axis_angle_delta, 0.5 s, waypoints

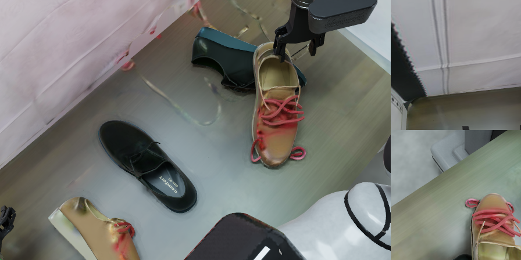R 240 -405 233, -20 10 -98, 57 82 -3, 53. L 435 217 183, 58 -10 -81, -15 -99 1, 66. Camera 110 19 1024, 20 -21 -96, -73 -68 0

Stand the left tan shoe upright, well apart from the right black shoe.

right position: -2.4 0.7 -9.1; rotation: -0.42 -0.23 -0.88 2.9; gripper: 5.2
